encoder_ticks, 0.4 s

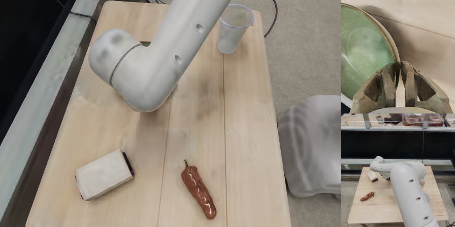R joints 21 60 35 59 -49 84 -136, 703 33 49, 9 -36 -93, -21 90 -37, 7. Camera 614 338 554, 3 -46 -89, -100 -7 0
2286,2730,2452,2719,1486,3000,498,7

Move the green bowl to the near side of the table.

2291,2695,2439,2729,1512,3012,489,0
